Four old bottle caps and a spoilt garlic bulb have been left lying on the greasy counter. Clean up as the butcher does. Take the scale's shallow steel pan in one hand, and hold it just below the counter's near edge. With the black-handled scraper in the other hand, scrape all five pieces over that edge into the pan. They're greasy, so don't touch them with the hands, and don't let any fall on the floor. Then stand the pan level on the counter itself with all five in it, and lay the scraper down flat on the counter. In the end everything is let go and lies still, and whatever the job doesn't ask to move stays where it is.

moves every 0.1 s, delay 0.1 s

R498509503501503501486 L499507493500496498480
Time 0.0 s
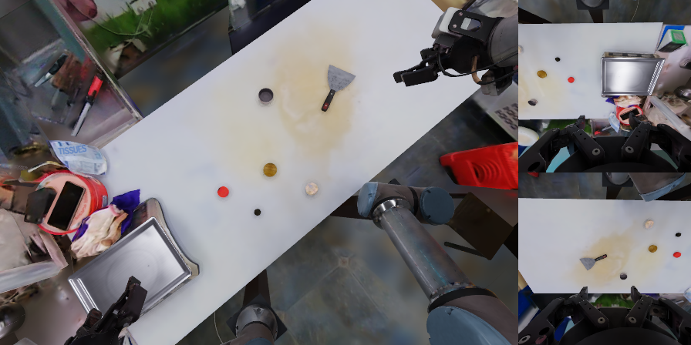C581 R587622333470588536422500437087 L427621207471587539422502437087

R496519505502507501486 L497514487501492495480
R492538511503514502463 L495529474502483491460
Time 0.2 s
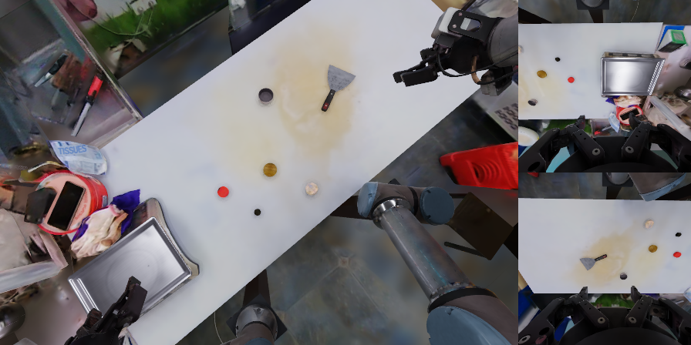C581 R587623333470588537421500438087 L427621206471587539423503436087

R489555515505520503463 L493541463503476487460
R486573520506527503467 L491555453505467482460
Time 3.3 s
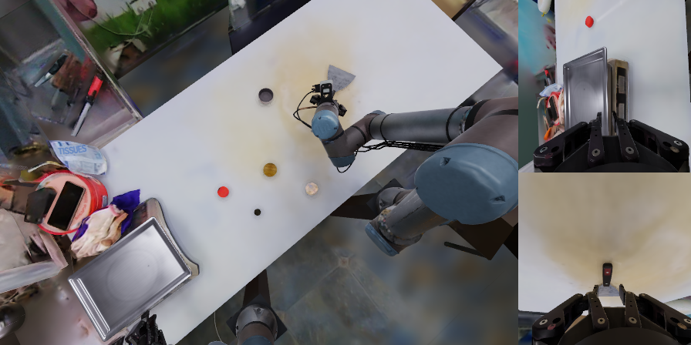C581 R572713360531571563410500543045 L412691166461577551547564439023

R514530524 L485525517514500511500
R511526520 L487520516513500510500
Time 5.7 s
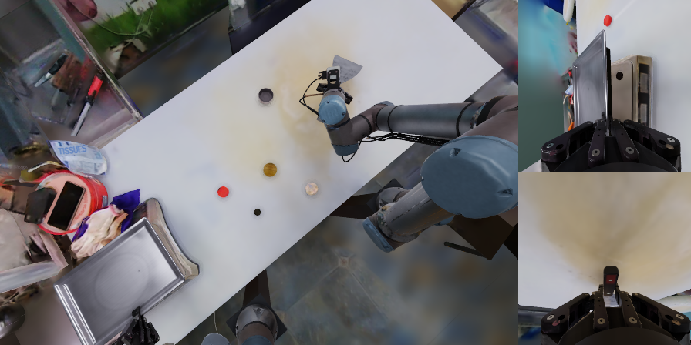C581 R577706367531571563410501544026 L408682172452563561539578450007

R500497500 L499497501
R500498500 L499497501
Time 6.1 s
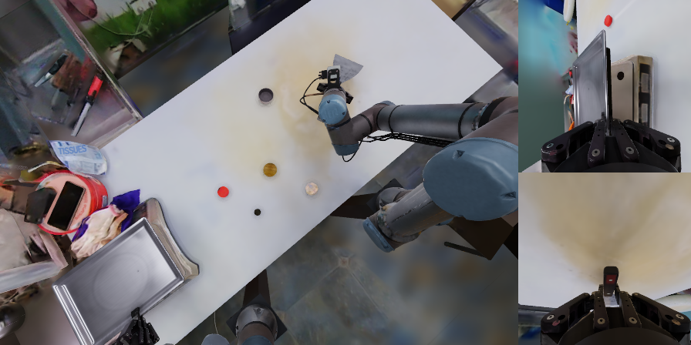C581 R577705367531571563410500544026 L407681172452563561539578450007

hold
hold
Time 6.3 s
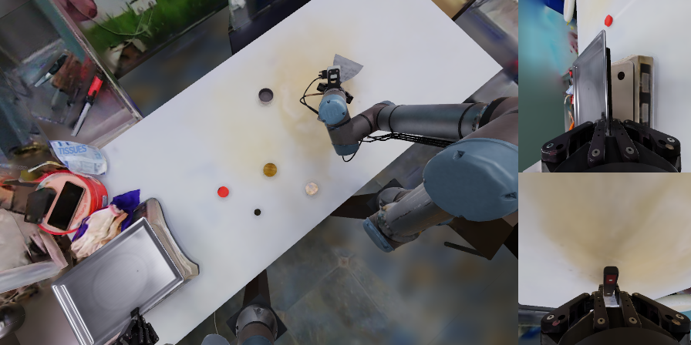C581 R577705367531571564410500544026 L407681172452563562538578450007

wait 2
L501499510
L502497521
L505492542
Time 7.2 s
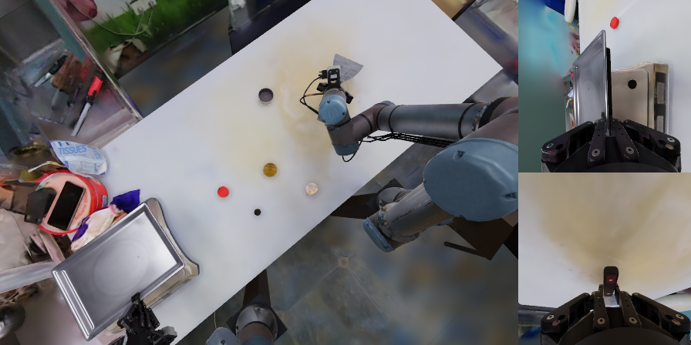C581 R576705367531571563410500544026 L409678189452563561538578450007

R495492485494496503490 L542488598501500501494
R494489480492495504490 L553490596
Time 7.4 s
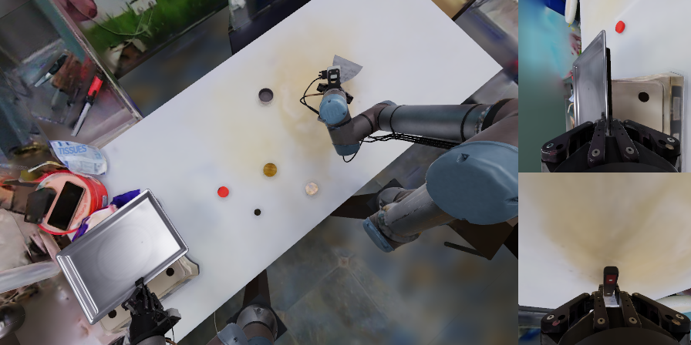C581 R576704366530573562410500543026 L413677201452563561539578450007

R493487476490494504490 L562493593
R491485471488492505490 L573497587
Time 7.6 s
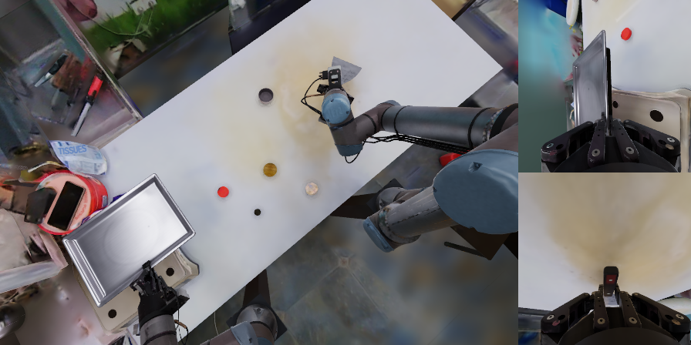C581 R575703363527575560409500541026 L419676213452563561538578450007

R490483467486491505490 L581500581501499501494
R489481462484489506490 L589503572
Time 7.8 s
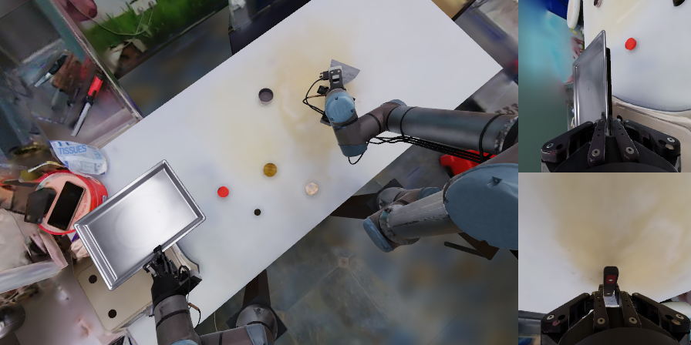C581 R574701360524579557407501538026 L428676223452563561539578450007

R488480458483489506490 L595504566
R487479455482488506490 L601507556
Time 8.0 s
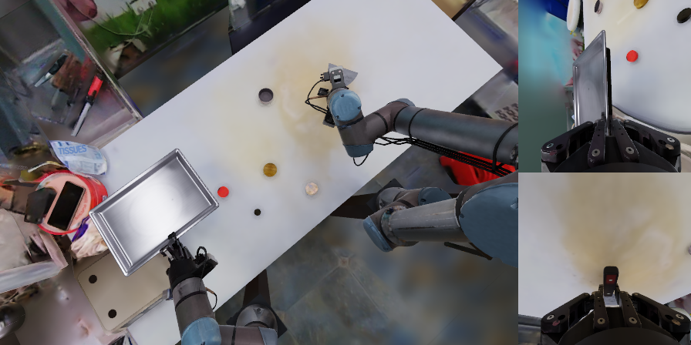C581 R573699355519583553406501533026 L439677232452563561539578451007

R486478453481488506490 L606509547
R486478453480487506490 L609512536502500502494
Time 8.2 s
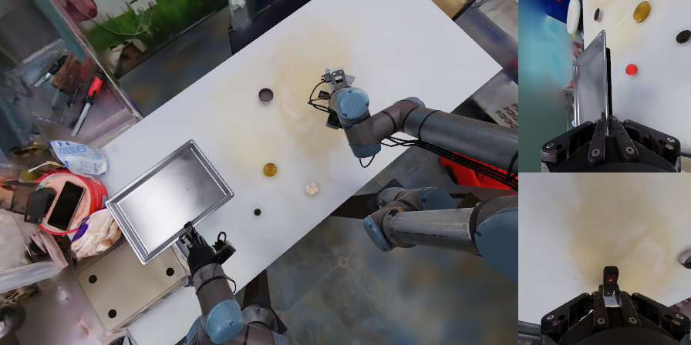C581 R571697350515587547404501528026 L451678239452563561539578451007

R485477453479487506490 L612514528
R485478452479487505490 L613516516
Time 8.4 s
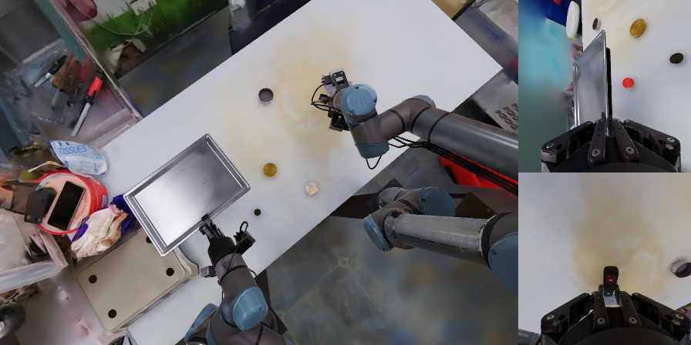C581 R569694344510591540403501523026 L464679243451563561539578451007

R485478451479487505490 L614519507
R485479451479487504490 L613521496
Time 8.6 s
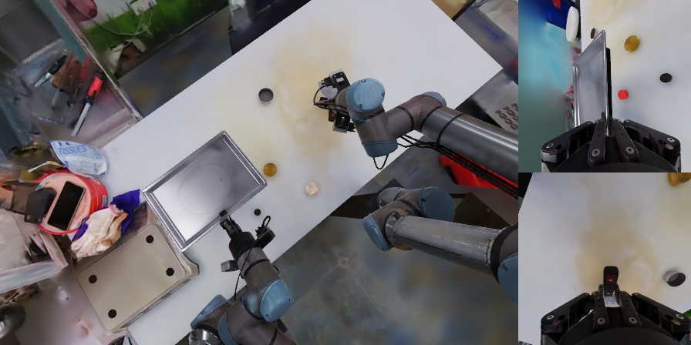C581 R567692338506595532402501518026 L478682245451562561539578451007

R485479451479487503490 L612524487
R485479450478486503490 L609526476
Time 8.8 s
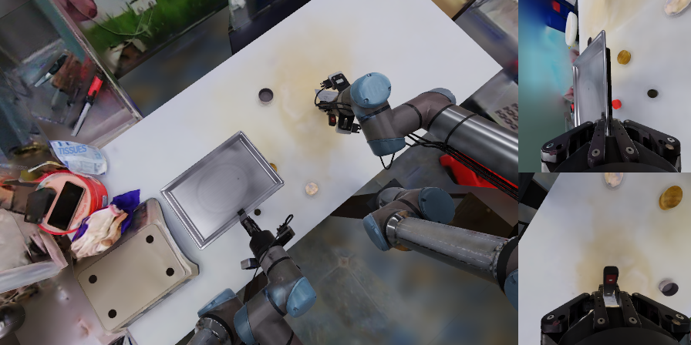C581 R566690333503597524401500512026 L492685245451562561538579452007

R485480450478486502490 L606529467
R485480449478486501490 L601531457501499501494
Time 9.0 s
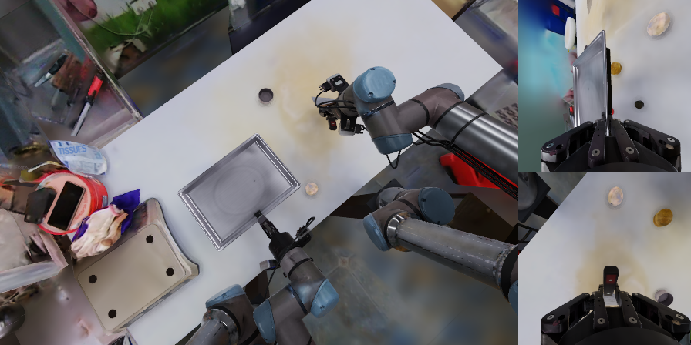C581 R564687327501599515400500507026 L505688242451562562538579452007

R485481449478486501490 L597533449
R485482449478486500490 L592533440
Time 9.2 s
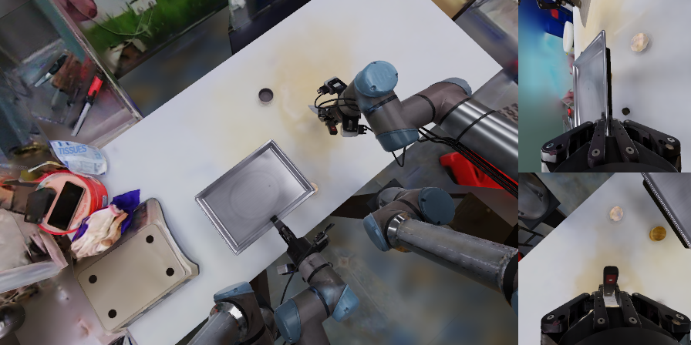C581 R562685321500600506400500501026 L518692237451562562538579452007

R486482449478486500490 L588533433
R486483449478486499490 L582531425
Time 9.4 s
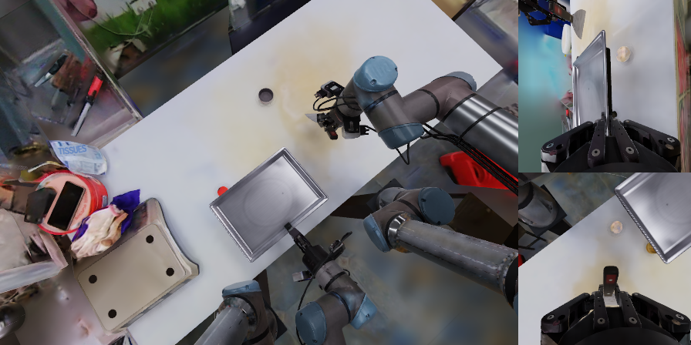C581 R560683315500600496400500495026 L529696230451561562539579452007

R486484449477487498490 L578528419
R485485449477487497490 L572524413
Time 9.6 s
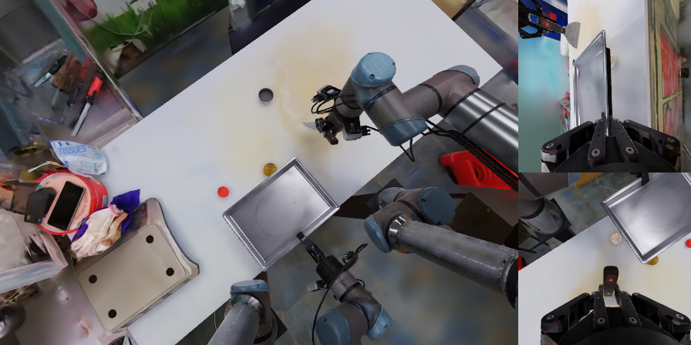C581 R559681309501599487401500489026 L539700221451561562539579452007

R485485449477487496490 L568521409
R485486449478486496490 L565518406
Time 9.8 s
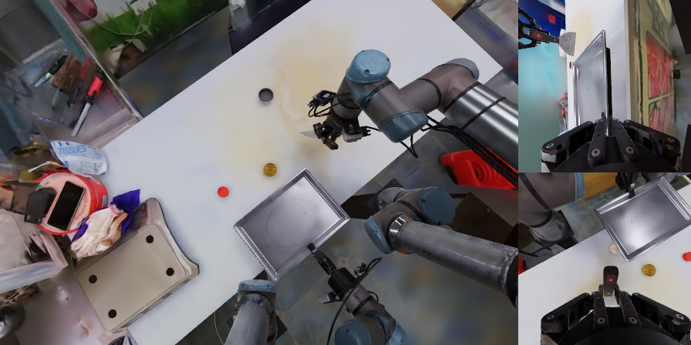C581 R557680303504597478401500484026 L548703211450561562539579452007

R486487449478486495490 L563517404
R486488451479486495490 L562516403
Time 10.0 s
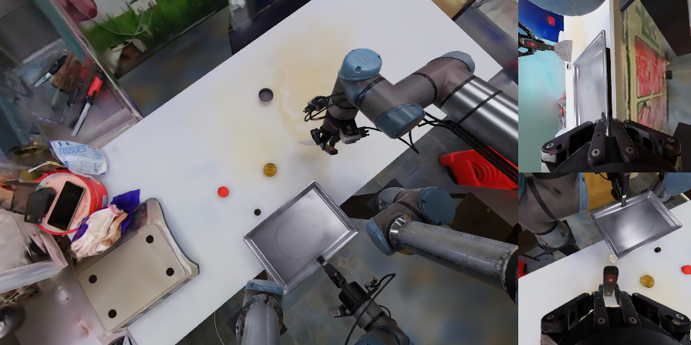C581 R555678296507595469402500478026 L557705200450561562539579452007

R487489453480487495490 L562516402
R488490457481488495490 L559523414501500502494
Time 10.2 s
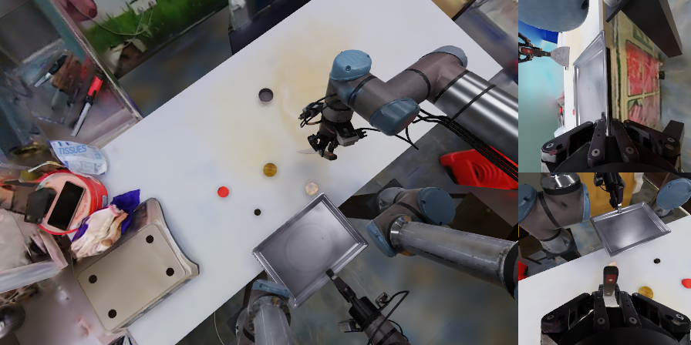C581 R553677291511592462404500472026 L564707188450561562539579452007

R489491460483489495490 L557530427
R491492466485491495490 L548542456
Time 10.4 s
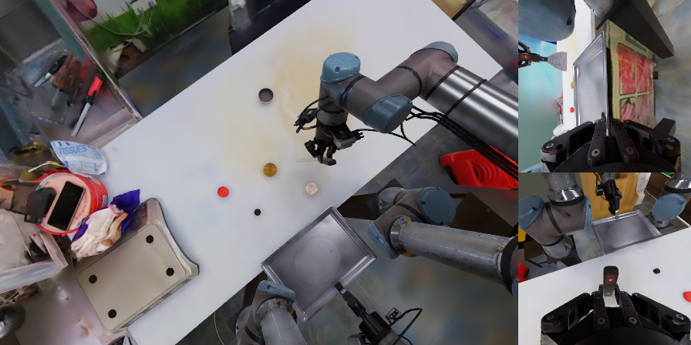C581 R552676285515588455405500468026 L572709177450561562538579453007

R492493470487492495490 L540551481
R493495476490494496490 L531556503
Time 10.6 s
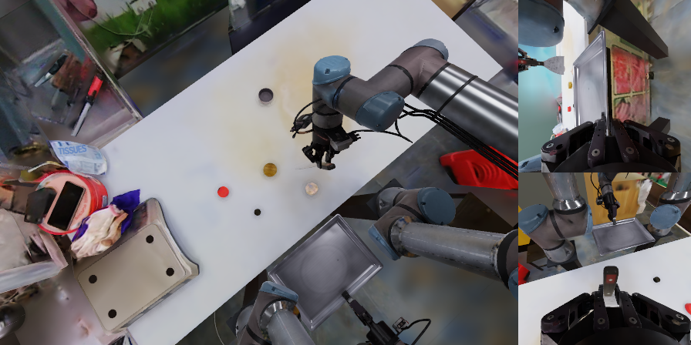C581 R551675281519585451407500464026 L578714172450560562538580453007

R494496480492495497490 L525558517501500501494
R496496485494496498490 L518549521
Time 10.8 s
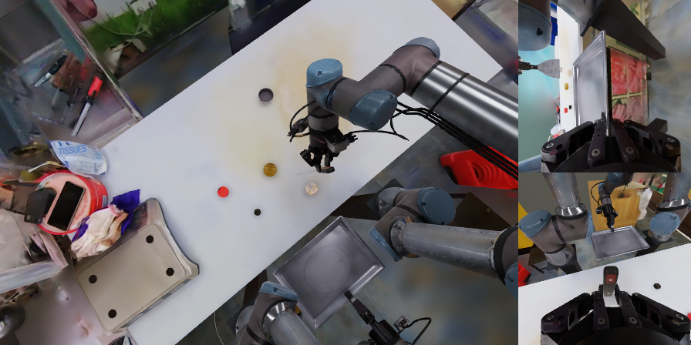C581 R550675279521583448408500462026 L582721173450560562538580453007

R497497488495497499490 L513540520
R498497492496498499490 L507526515
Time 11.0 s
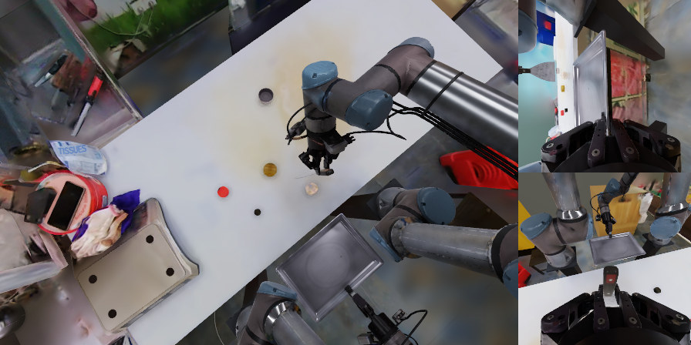C581 R550674277523581446408500460026 L584727175450560562537580453007

R499498495 L504516510
R499499497 L501508506
